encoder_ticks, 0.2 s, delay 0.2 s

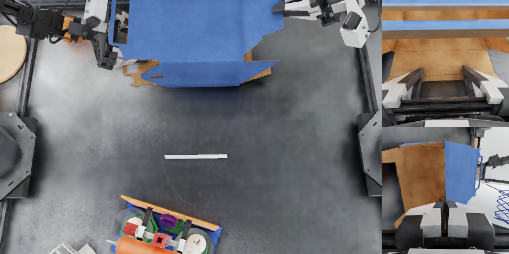R joints -68 -2 39 -106 -54 -24, 271 -175 173, 2 85 -53, 2 52 85, 2. L joints 64 30 36 -101 55 154, 286 131 16, -1 -89 -46, -100 2 0, 70. Camera -173 -7 781, 30 2 -95, 0 -100 -2
1269,2023,2487,841,1432,1771,2,2773,2388,2459,895,2670,3795,70

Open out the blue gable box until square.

1272,2023,2490,837,1434,1775,18,2774,2387,2461,905,2663,3791,70
